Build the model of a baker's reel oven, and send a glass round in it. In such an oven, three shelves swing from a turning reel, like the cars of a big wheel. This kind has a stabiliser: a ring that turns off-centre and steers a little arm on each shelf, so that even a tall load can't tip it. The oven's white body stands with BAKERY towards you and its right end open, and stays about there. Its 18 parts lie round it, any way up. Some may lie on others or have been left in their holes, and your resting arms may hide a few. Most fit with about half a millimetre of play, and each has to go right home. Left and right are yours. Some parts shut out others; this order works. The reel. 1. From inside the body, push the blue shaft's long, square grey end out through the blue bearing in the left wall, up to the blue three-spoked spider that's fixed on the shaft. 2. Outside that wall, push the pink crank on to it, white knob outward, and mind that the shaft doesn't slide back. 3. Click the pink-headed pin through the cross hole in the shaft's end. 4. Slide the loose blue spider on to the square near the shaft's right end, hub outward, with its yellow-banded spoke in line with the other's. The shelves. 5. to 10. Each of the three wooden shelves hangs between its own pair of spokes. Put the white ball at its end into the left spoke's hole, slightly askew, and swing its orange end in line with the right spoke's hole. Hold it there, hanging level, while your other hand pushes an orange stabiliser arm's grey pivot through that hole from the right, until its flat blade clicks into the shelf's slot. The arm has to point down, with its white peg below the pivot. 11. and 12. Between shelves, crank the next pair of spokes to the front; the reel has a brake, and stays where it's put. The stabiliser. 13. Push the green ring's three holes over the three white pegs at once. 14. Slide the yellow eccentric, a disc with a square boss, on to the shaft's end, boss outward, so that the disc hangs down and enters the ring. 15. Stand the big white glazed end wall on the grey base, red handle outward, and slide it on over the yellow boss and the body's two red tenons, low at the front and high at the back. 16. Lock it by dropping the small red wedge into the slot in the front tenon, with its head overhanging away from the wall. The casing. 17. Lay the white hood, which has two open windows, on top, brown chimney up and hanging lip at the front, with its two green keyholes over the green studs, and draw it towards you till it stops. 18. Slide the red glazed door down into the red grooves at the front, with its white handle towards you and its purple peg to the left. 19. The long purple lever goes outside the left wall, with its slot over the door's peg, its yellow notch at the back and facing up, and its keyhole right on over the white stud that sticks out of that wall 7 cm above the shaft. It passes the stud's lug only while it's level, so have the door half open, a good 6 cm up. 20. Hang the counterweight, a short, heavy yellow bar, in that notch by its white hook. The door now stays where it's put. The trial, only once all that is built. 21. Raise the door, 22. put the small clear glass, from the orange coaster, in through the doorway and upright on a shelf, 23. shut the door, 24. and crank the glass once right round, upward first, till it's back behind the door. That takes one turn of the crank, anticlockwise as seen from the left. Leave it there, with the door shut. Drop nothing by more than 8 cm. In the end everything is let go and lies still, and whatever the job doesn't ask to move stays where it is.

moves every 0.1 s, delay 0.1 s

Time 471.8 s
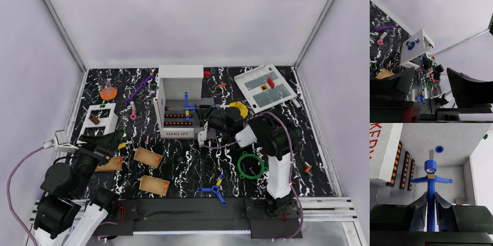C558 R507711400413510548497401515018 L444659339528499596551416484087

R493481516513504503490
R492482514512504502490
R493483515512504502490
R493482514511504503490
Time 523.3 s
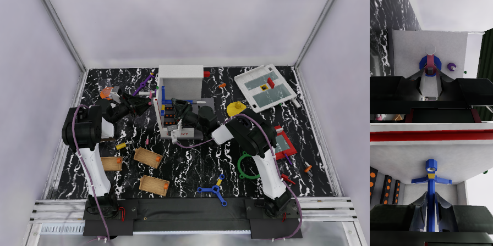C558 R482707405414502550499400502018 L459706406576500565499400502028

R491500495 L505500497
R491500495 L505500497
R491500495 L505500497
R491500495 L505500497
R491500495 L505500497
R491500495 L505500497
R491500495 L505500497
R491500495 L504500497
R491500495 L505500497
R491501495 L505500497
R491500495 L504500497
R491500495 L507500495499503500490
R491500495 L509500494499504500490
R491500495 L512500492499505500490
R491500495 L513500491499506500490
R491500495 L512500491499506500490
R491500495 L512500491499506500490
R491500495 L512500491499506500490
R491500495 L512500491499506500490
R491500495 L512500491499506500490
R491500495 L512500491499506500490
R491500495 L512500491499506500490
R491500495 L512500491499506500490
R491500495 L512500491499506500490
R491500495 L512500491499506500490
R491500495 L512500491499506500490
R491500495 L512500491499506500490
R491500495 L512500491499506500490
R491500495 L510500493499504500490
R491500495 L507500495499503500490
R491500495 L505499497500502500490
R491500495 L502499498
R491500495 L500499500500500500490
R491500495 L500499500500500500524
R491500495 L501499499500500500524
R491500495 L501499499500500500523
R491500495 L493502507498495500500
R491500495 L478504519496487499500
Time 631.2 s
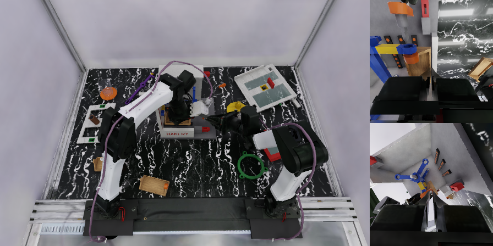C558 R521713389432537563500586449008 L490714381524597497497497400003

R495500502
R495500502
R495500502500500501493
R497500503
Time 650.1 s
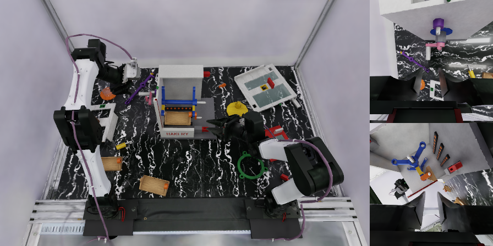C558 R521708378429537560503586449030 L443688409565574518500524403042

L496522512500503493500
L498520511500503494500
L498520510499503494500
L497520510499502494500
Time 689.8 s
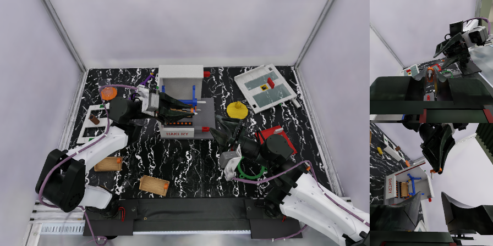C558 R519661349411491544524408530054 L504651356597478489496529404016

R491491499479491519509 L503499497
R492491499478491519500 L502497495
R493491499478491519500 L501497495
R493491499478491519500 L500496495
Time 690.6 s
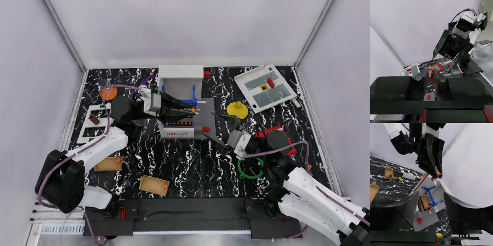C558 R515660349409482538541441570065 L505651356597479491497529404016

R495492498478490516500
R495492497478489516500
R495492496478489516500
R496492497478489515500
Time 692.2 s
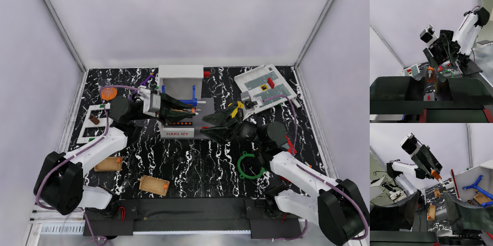C558 R512659349408471526512543590065 L505650355597479490497530405016

R504491497478488510500
R504490498478488510500
R504491499478488510500
R505491499478488509500
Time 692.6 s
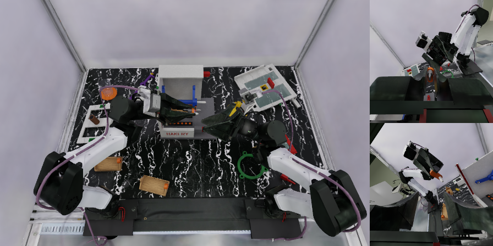C558 R513659349407470523498564577065 L505650355597479490497530405016

R505490500478488509500
R506490500478488509500
R506490502479488508500
R507491504479489508500
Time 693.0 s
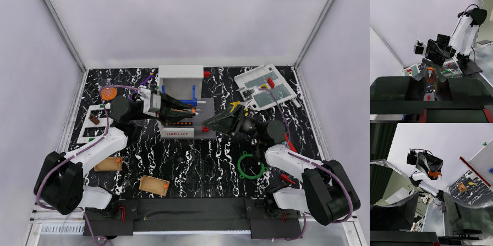C558 R514659350407469521486581557065 L505650355597479490497529404016

R507492506481490507500
R506491507484492506500
R504491505490494505500
R503490505494496504500
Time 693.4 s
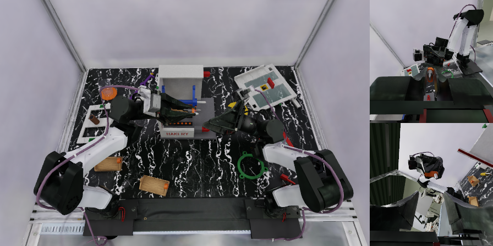C558 R516661352407470520478591534065 L505651355597479490497529404016

R503491506497498504500
R503492509498499503500
R503494511498500502500
R503492509500500502500
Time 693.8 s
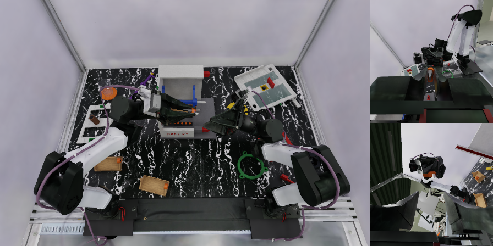C558 R516662353407470520475594524065 L505651355597479490497529404016

R502490507503500502500
R501489505504501502500
R501488504506501502500
R501488504506501502500
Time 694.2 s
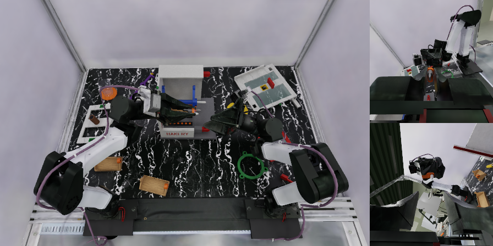C558 R517662354407471521475595520065 L505651355597479490497529404016

R501489504506501502500
R501490503506501502500
R501494501505501501500
R501496500504501501500
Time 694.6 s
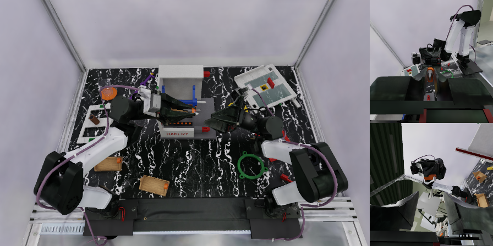C558 R517660355407470521474594522065 L505651355597479490497529404016

R500497499503501501500
R500497499503501501500
R500497498503501501500
R500497498503501501500
R500497498503501501500
R500497498503500501500
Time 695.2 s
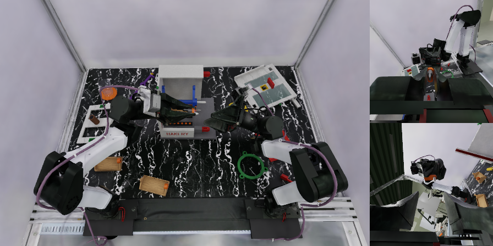C558 R517660356407470521474594523065 L505650355597479490497530405016

R500497499
R501497498
R500497498
R490495504502501501500
R481493508502502500500
R476493512501503499500
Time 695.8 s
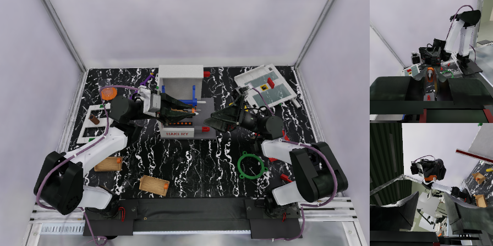C558 R516659356407469520474593525065 L505650355597479490497530405016

R475497512498502498500
R478505515492502497500
R480512517488501495500
R482516517485501494500
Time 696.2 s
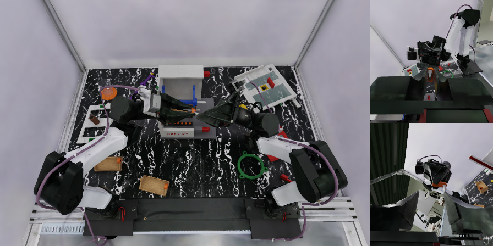C558 R511652355409462516470587538065 L505650355597479490497530405016

R483516517484501494500
R486516517484501494500
R486514517485501494500 L500502498
R486514518485501494500 L500502498
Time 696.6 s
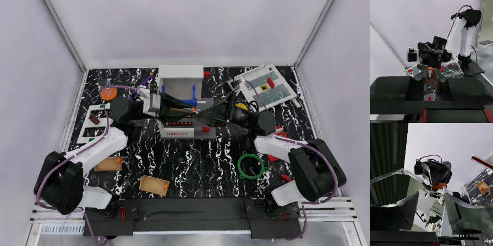C558 R508652354409462514470587538065 L505650356597478492499530405016

R484513517485501495500 L500503498
R486513516485501495500 L500504497
R488514515486501495500 L500505498498502502490
R491514515486502495500 L500504499
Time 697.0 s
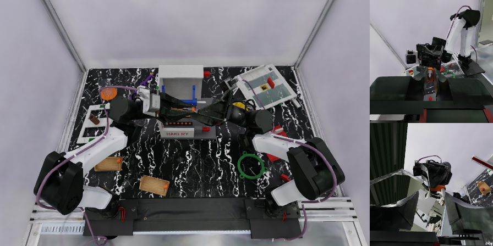C558 R506651355409462514469588537065 L505649356597478491498531405016

R492514514486501495500 L500504499
R492514515486501495500 L500504500
R492514515486501495500 L500504500
R493514514487502495500 L500503500
R493514514487502495500 L500503500
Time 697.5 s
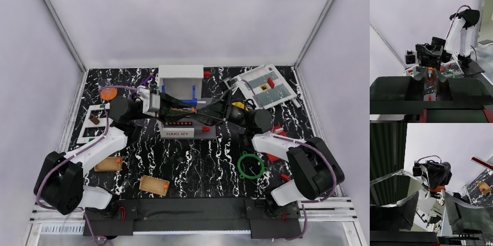C558 R505652355408463514470588536065 L505650356597478491498531405016

R494513512488502495500 L501502499
R496512511490501496500 L501501498
R498510507493500496500
R499511502495498496500 L499498502
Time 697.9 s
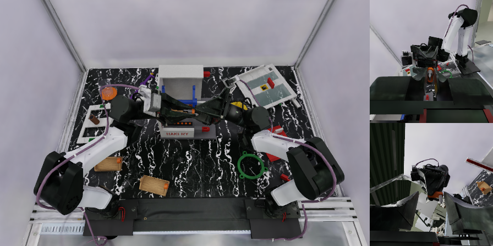C558 R504653359408465520472591530065 L505651355597480489495528404016

R500509499497498497500 L499497503503498498490
R500506497499498498500 L499497503503498498490
R501504496 L499497503503498498490
R501504495 L499497503502498498490
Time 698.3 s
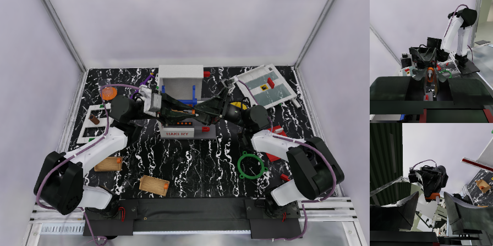C558 R503654360408468521474593527065 L505651355597480489495528404016

R501503495 L499497503502498498490
R500503496 L499498503
R500503496 L499499503
R501502497 L499500502
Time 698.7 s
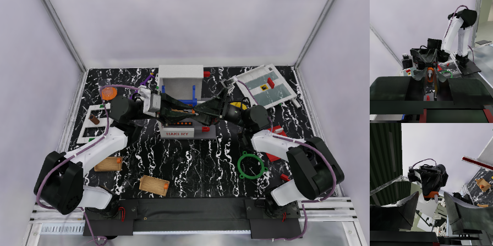C558 R503654359407468520474593527065 L505650355597479489496529405016

R501502498 L500501502
R501502499 L500502501
L500502501
L500503500
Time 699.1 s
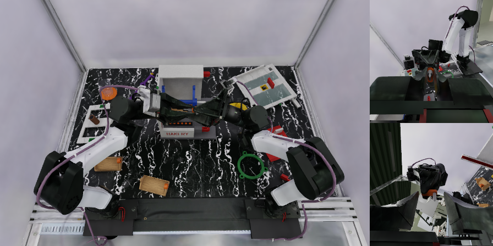C558 R503655359407469519474593526065 L505650355597478490497530405016

hold
hold
hold
R500500501500500500460
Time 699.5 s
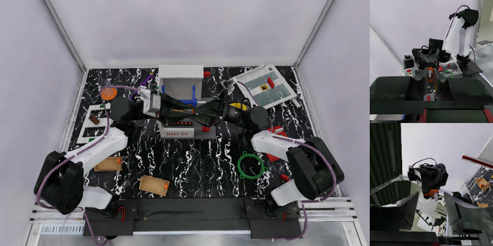C558 R503655358407468519474593527065 L505650355597479490497530405016

R500500501499500500460
R500500501499500500460
R500500501499500500461
R500500501499500500461
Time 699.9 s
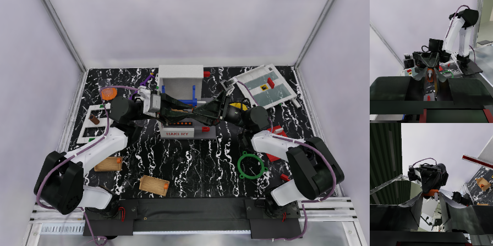C558 R503655358407468519474593527040 L505650355597478490497530405016

R500500501500500500461
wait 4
L500500500500500500524
L500500500500500501524
L500500500500500500522
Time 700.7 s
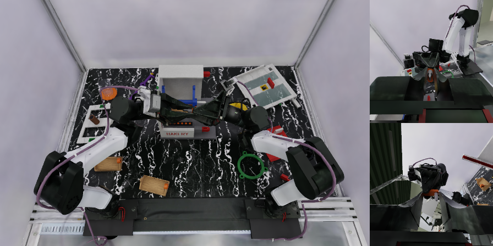C558 R503655358407468519474593527040 L505650355597479490497530405027

hold
R500498499
hold
hold
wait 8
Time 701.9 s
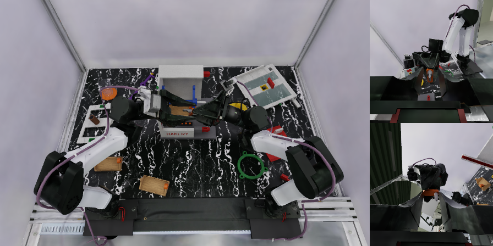C558 R503655358407468519474593526040 L505651355597479490497530405039

hold
hold
hold
hold
hold
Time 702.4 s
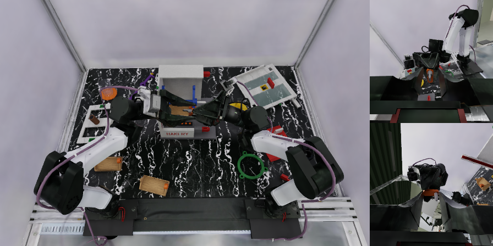C558 R503655358407468519474593526040 L505650355597478490497530405039

L495498496498502501500
L490495492497504502500
L483489487496505502500
L476483482497507502500
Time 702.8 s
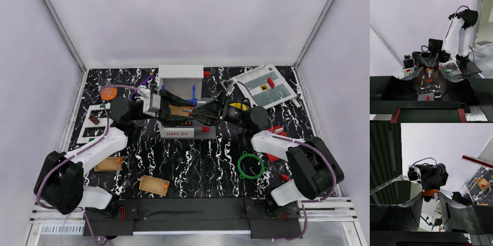C558 R503655358407468519474593527040 L504650355597479490496528404039

L469475486501502500500
L465471492505499499500
L475478495504498499500
L486487495
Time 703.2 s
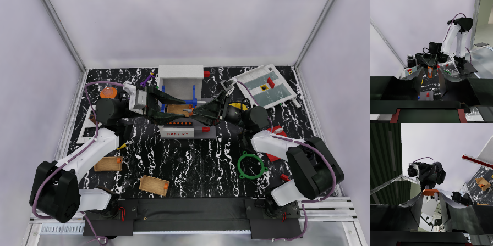C558 R503655358407468519474593527040 L495644354597478492498528404039

L496494493
L499496494501503502500
L499497494501503502500
L500496495
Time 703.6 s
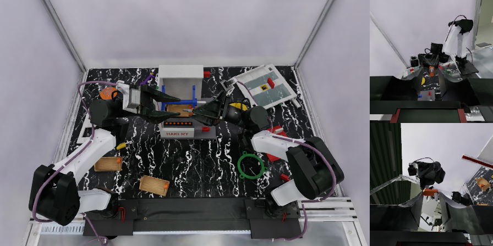C558 R503655358407468519474593527040 L493642354597477492499529404039

L499496496
L500495497
L500496498
L500497499
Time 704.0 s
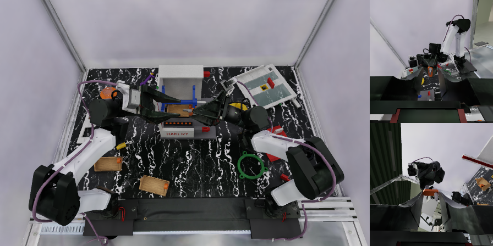C558 R503655358407468519474593527040 L493642353597478490497530405039

hold
hold
hold
hold
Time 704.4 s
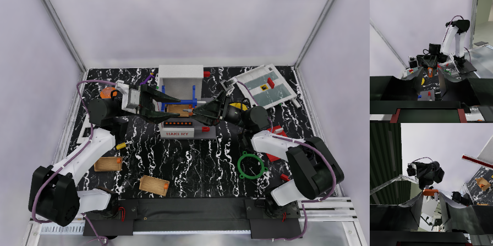C558 R503655358407468519474593527040 L493641352597479489496530405039

hold
hold
R502513508500498496490
R504526515500497492490
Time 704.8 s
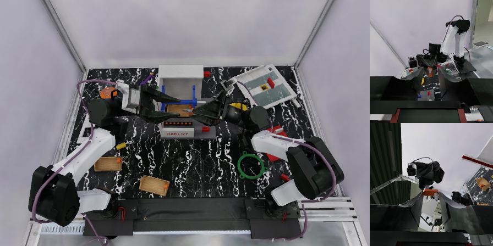C558 R503655358407468519474593527040 L493641352597479490496530405039

R504536519500495489490
R506543526497496489490
R508544526496497490490
R510542526495498491490
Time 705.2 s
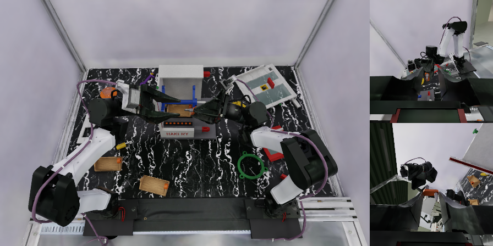C558 R505664365405476518481595525040 L493641352597479490496530405039

R513541526495499492490
R514540526495498493490
R515540526495499493490
R517541525494499494490
